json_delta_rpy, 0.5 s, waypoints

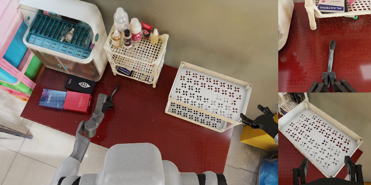R 257 -432 470, 73 32 -60, 39 -92 -1, 72. L 464 172 24, 80 -32 -50, -36 -93 1, 6. Camera 64 -11 1344, 31 1 -95, -2 -100 -1

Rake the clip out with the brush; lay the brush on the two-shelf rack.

{"left": {"position": {"x": 16.5, "y": 11.9, "z": -0.8}, "rotation": {"roll": 0.5, "pitch": 0.0, "yaw": -7.8}, "grip": 0.00}}
